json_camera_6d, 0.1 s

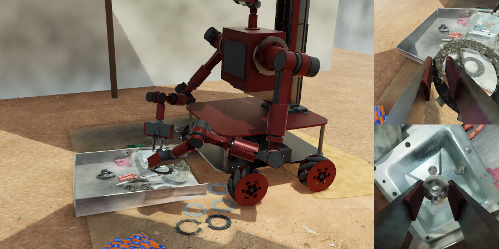R -165 138 2102, -9 100 4, -96 -9 27, 33. L -146 181 1646, -63 41 66, 70 -8 71, 18. Camera 952, 0 -94 -34
{"right": {"position": [-0.165, 0.138, 2.102], "rotation": [-0.272, 0.011, -0.962, -0.958, -0.094, 0.270], "gripper": 0.033}, "left": {"position": [-0.146, 0.181, 1.646], "rotation": [-0.340, -0.910, 0.237, 0.699, -0.075, 0.711], "gripper": 0.018}}

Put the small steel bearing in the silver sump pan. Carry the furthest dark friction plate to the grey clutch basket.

{"right": {"position": [-0.157, 0.174, 2.117], "rotation": [-0.235, 0.011, -0.972, -0.969, -0.085, 0.234], "gripper": 0.000}, "left": {"position": [-0.142, 0.158, 1.689], "rotation": [-0.247, -0.924, 0.291, 0.798, -0.024, 0.602], "gripper": 0.000}}
